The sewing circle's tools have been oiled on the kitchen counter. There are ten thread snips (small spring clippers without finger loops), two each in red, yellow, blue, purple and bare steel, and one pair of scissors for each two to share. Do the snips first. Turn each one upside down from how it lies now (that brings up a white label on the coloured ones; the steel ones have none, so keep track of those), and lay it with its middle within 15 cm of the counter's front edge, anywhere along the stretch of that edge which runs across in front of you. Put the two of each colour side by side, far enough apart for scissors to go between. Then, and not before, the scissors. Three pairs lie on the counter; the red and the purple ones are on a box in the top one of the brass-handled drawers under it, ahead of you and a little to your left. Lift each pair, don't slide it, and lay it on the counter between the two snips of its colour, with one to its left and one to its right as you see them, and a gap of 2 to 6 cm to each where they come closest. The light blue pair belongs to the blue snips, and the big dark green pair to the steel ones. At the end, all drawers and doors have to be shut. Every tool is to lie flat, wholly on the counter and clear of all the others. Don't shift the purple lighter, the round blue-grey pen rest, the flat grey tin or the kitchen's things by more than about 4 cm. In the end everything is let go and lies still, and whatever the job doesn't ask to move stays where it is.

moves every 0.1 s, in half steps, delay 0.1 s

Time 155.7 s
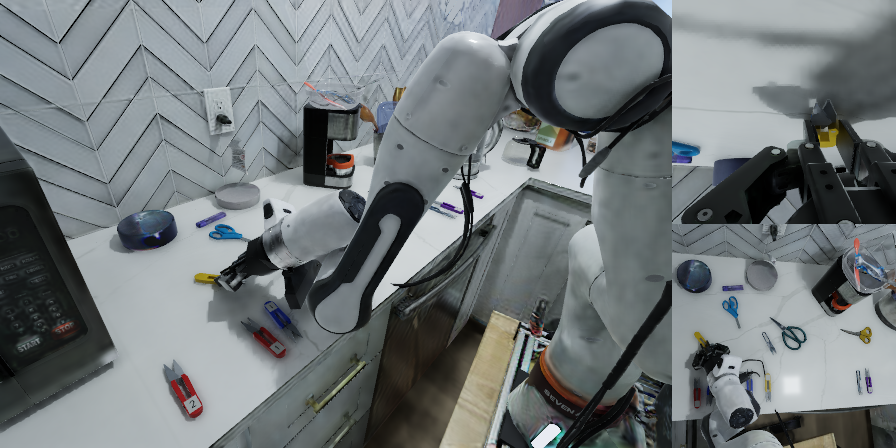C533 R444617378427565521473500404021e563505344

R511436506496502482490
R519422510492504468490
R538412518488506459490
R549406524487506457490
R564414529486506458490
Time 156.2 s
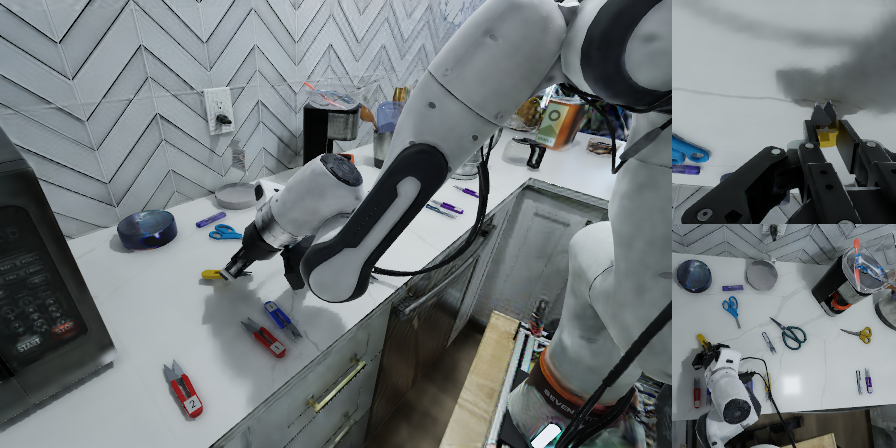C533 R450611380444581518470500405021e574499342

R570426531488504459490
R571438529488502464490
R569444528488500464490
R566448529487500466490
R564448529486498467490
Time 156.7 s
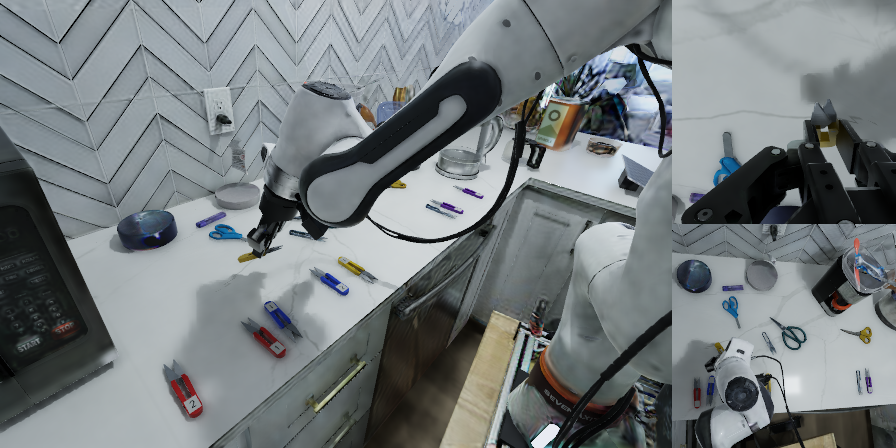C533 R468602385471595512465502406021e589494340

R563450531486498467490
R563452531484498466490
R563458531484500466490
R563462531484500466490
R562470533484498466490
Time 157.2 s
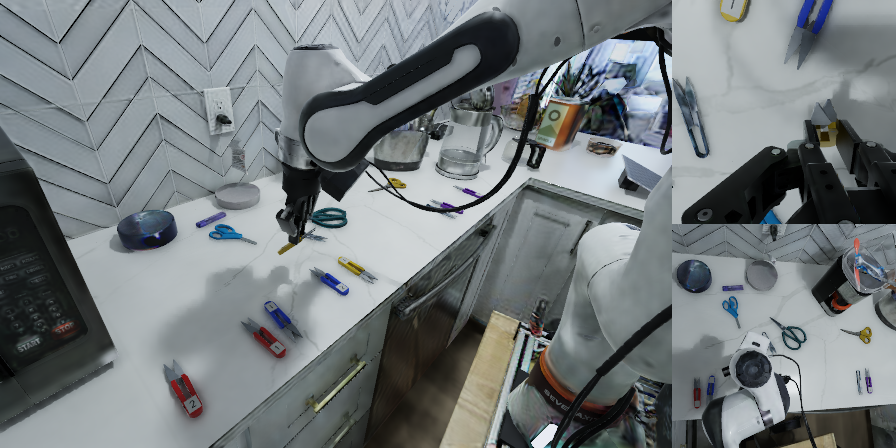C533 R486597389497600503462502407021e593493339

R563476536484498466490
R561482539482498466490
R559488543483498464490
R558492545483498464490
R555496545483498464490
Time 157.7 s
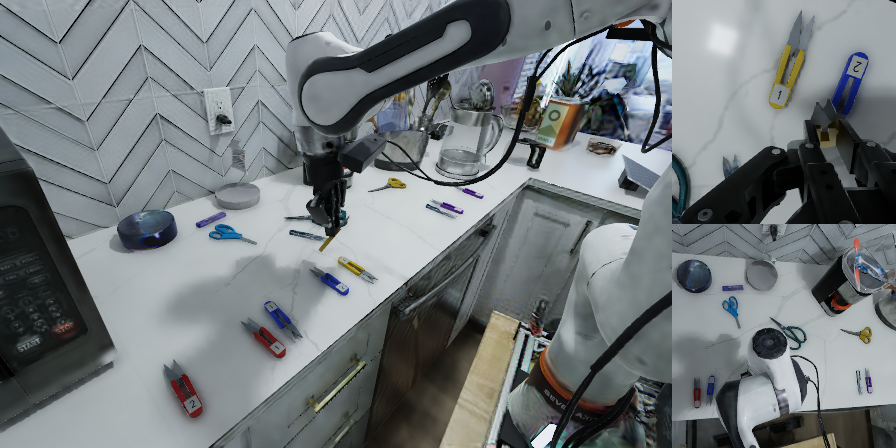C533 R507595394525596491459502409021e591494342

R555496545480498465490
R555496545480498465490
R554496547479498466490
R554496547479498466490
R555498545479498466490
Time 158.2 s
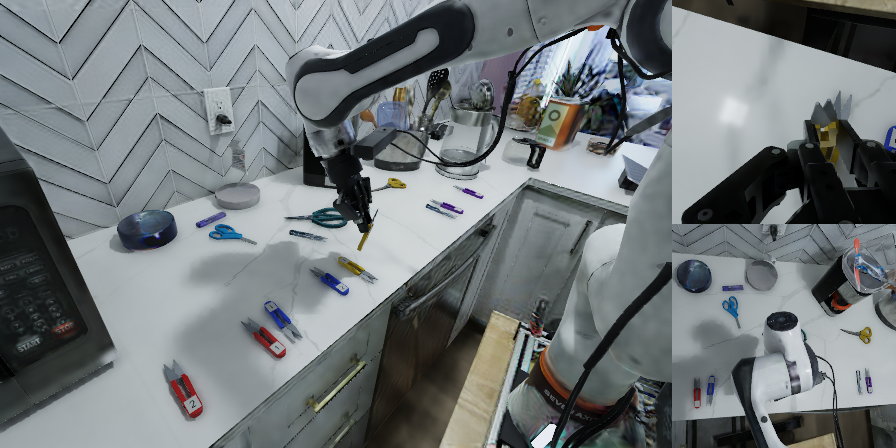C533 R524596398547586480457503410021e585496347

R555498545479498466490
R555502545478498465490
R557504546477498467490
R556510548477498467490
R556514548476500469490
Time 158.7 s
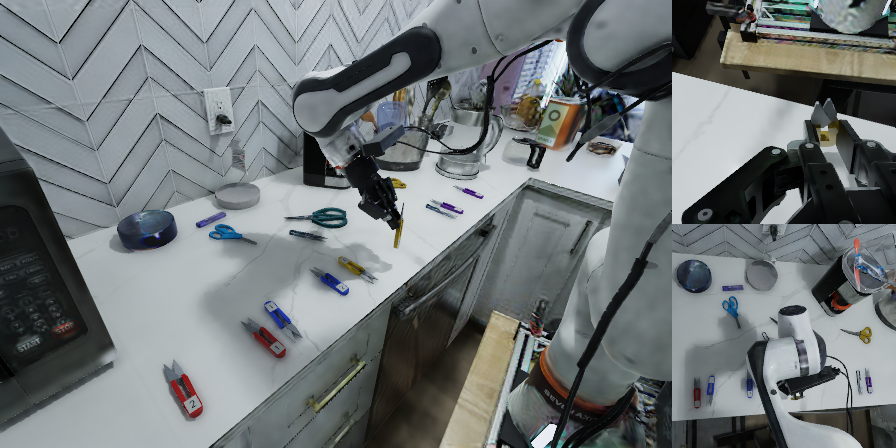C533 R543596404568566468455504411021e576500354

R553520549475500466490
R551526550474502464490
R533534549471502462490
R516544547470502459490
R482558547476500473490
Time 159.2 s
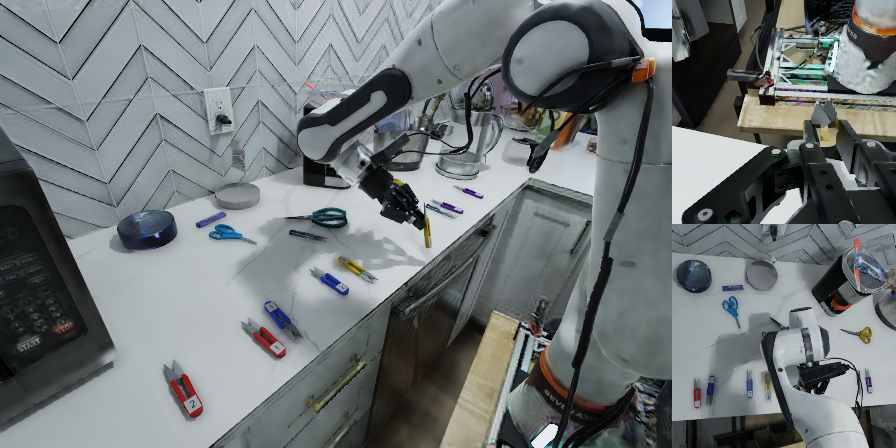C533 R556599408580543459453504412021e567507362

R455570546482500486490
R434566547489498499490
R424556545493498505490
R417546544497500514490
R416540539499500520490
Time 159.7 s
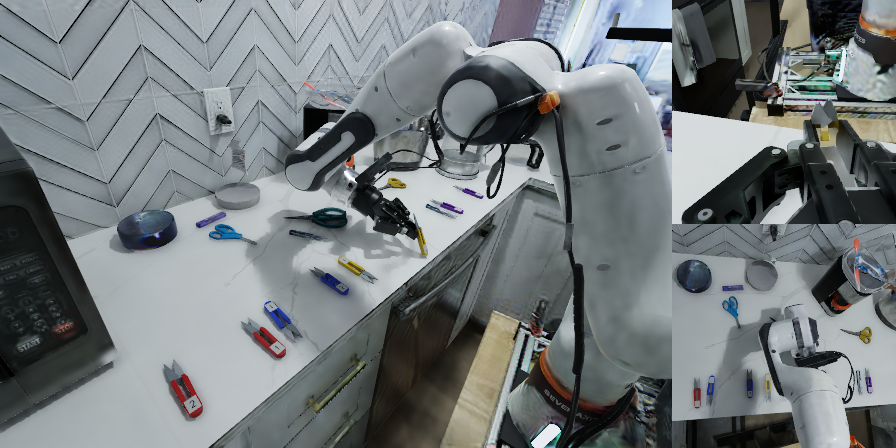C533 R551609415584534458454506412021e556519370

R425538530498500521490
R434538526504504534490
R441542525509506546490
R448542525517510557490
R456536524523512562490
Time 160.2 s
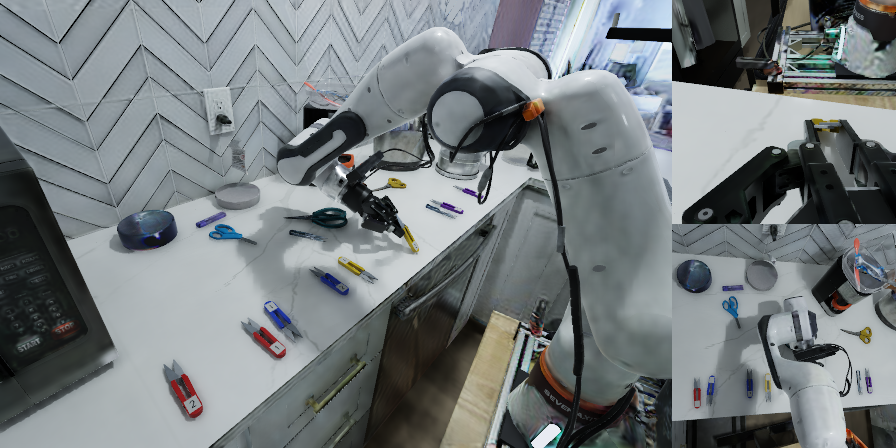C533 R545612419578548459452504413020e558518370

R466528518529516565490
R472524510531518564490
R475522505534518564490
R476522503535516562490
R476520503536516560490
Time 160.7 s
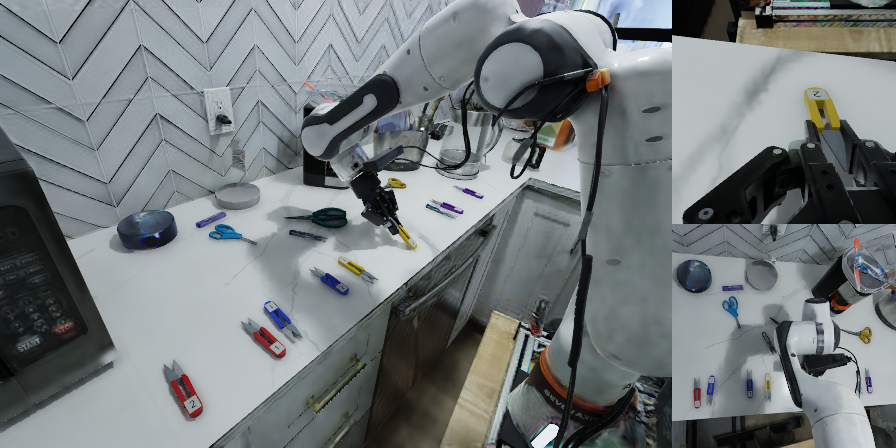C533 R543613423558573464444503417020e570507364

R476518503536516560490
R476518503537516558490
R478516504537516558490
R478518504538516557490
R480516503537516554490
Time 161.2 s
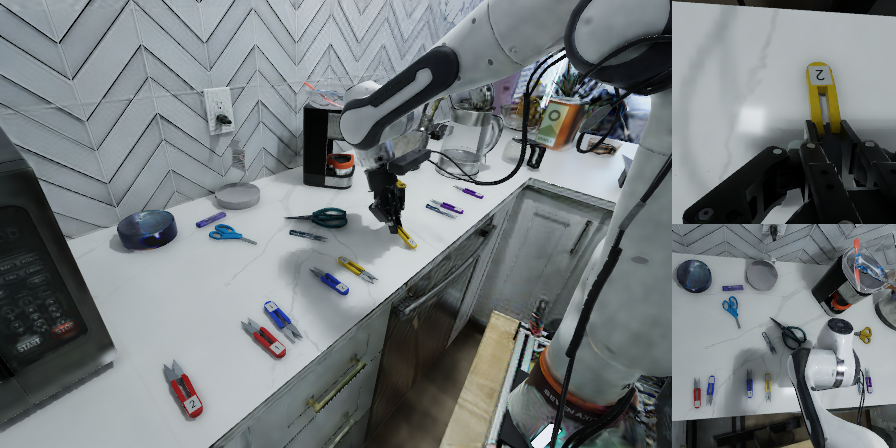C533 R543614425531593479437503423020e587497353

R482518500530512546490
R483520498524510536490
R483520498515508526490
R481518501510506519516
R478512507506504514516
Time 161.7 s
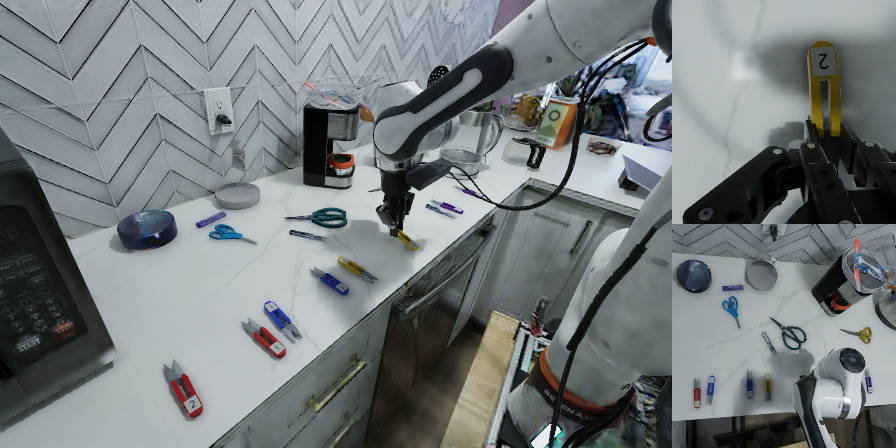C533 R543617424514599491433503426023e598493345

R479508509505504512516
R476502515503504511508
R474496518505504512500
R473492522505504512500
R479492518504502509500
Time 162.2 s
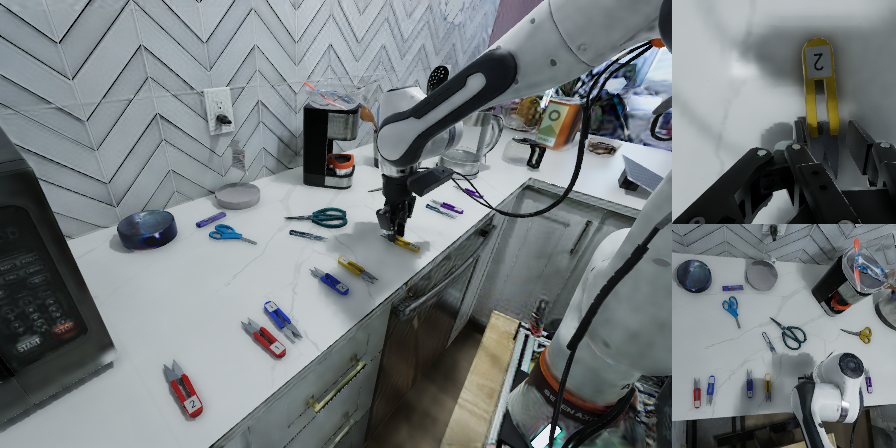C533 R542618424511599492432501427036e599493345

R486494513
R492496507
R494496503
R496498503
hold
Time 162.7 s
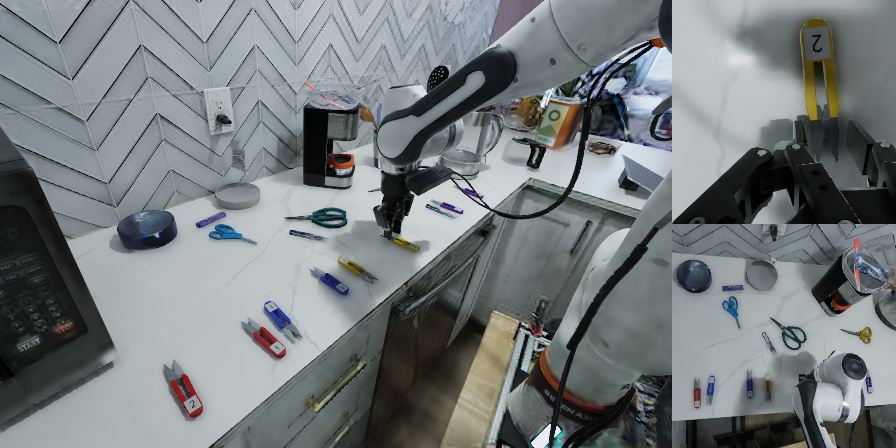C533 R540617425508599493431500428036e599493345

hold
hold
hold
hold
hold
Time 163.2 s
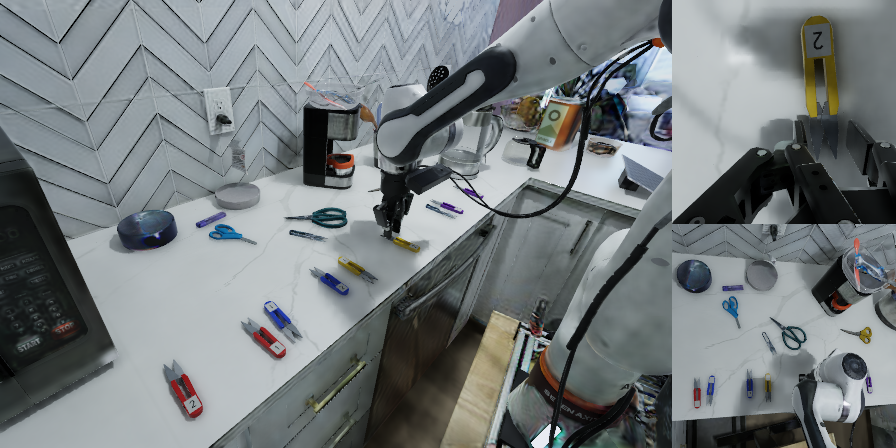C533 R540617425508599493432500427036e599493345

hold
R500484500
R500466500
R496454500502516501500
R495446497504532502500
R488446493506548506516
R482452491506556506516
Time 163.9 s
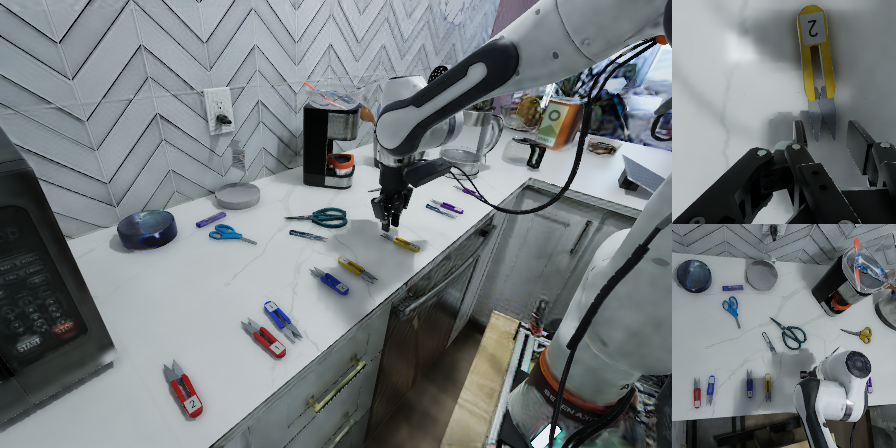C533 R538612427505600495425501434038e600493343

R474458489509558505513
R465466488509560505500
R457472491510560503500
R451476494512560504500
R448480499513560505500
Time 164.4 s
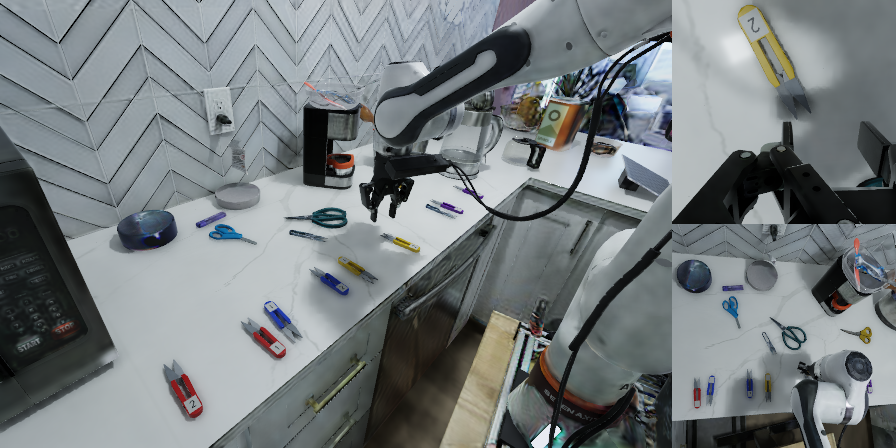C533 R530605426501600499406500467052e601492341

R446484503514562503500
R447486506515562501500
R448488508516560500500
R448492513517560498500
R449494516516560495500
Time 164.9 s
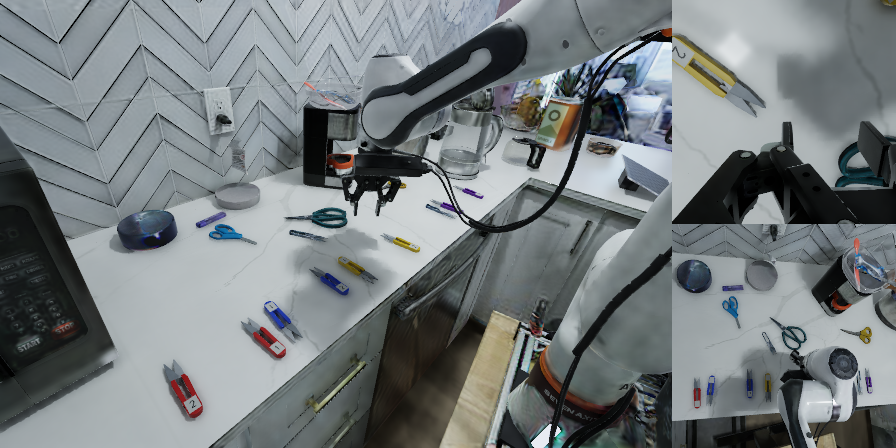C533 R520602425499600505400499499052e599492340

R449496516516560495500
R446496516517560493500
R447498515515560492500
R448498513516560491500
R449500511515560490500
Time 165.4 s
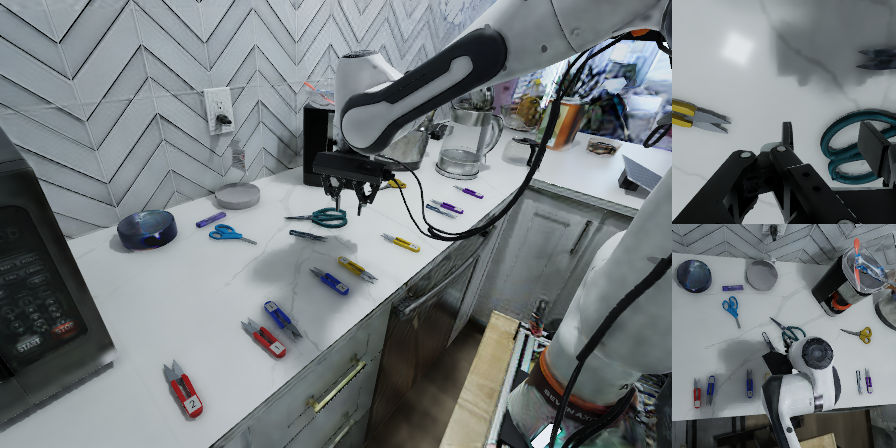C533 R509602425504599513407499537052e592494344

R449500511513560489500
R447500510514560487500
R445498509512560486500
R442500510513562484500
R442500510513562484500
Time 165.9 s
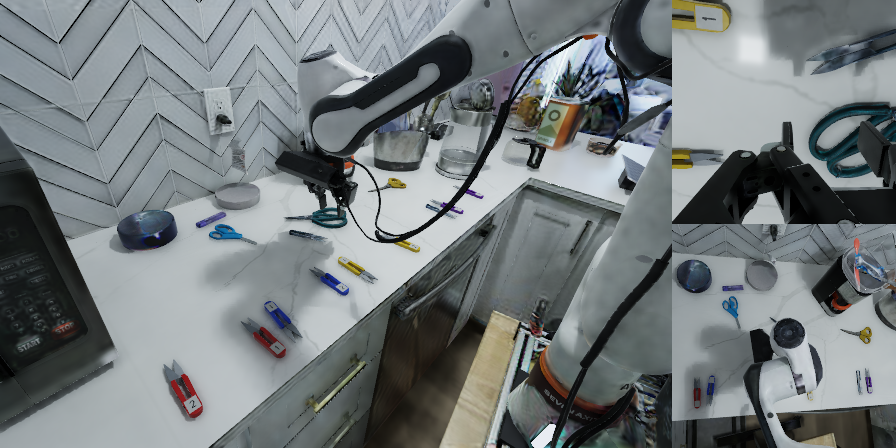C533 R500602425513598514424501564052e583497349

R442500512513560484500
R441502514513560484500
R442502515513558484500
R447502515513552484500
R456500515513544484500
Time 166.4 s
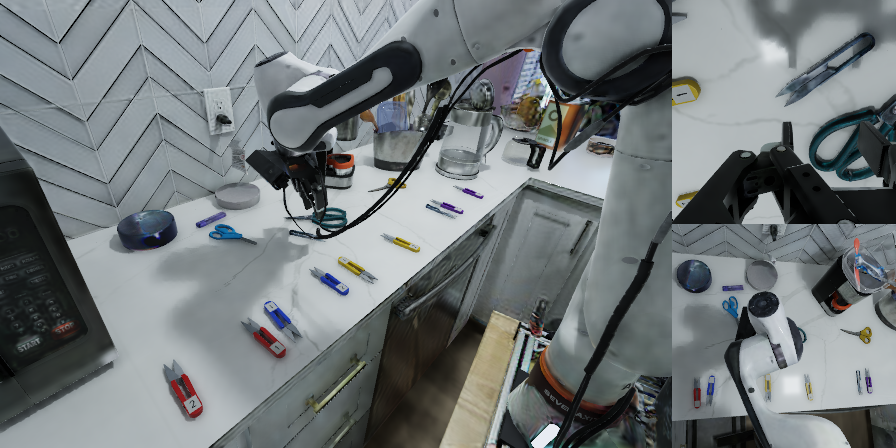C533 R489604424524596510452503588052e570504356

R464498512512540486500
R471496512512538486500
R476494512511536488500
R478494511509532487500
R482496508509536487500
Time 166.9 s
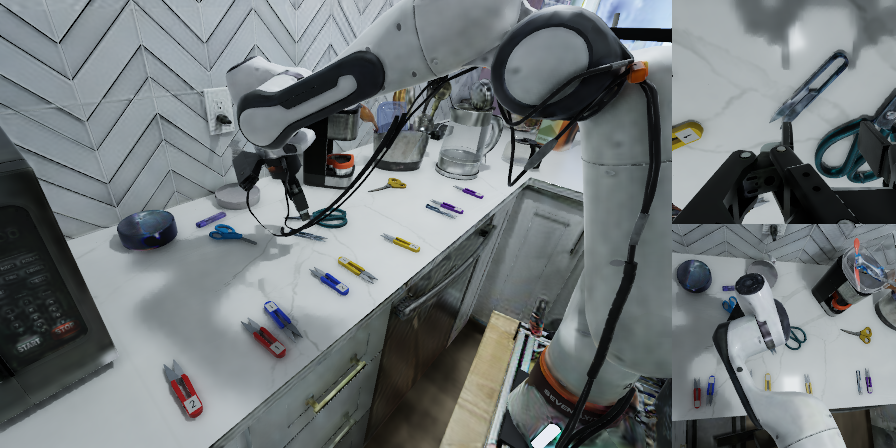C533 R484605425531595507468503595052e562510360

R483500507508542486500
R483502502507542488500
R486500501507530490500
R490496502506520492500
R496490500507512495500
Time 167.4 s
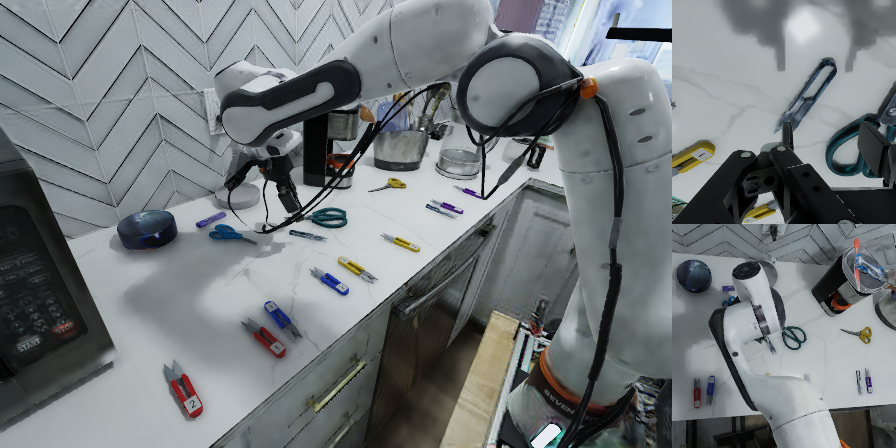C533 R482607425537593503486503599052e556516363

R498486499506510497500
R499484497506508497500
R502486496505508496500
R500490496505506496500
R499496497
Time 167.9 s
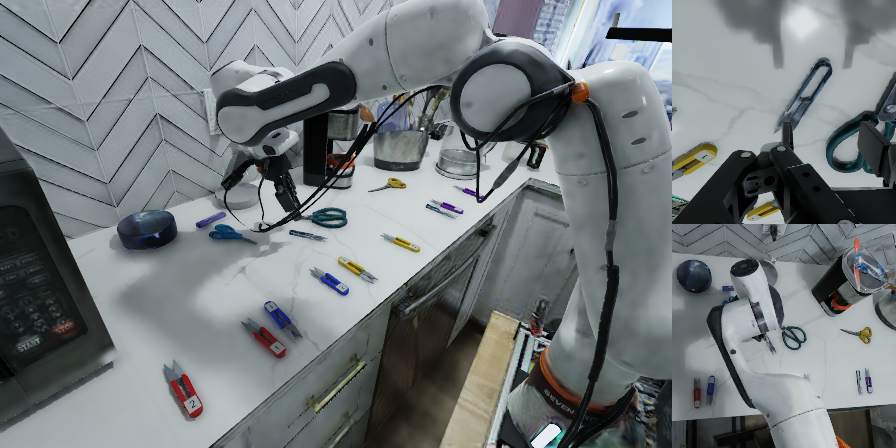C533 R481605425538592503489501599052e555517363

hold
hold
R503502504
hold
hold
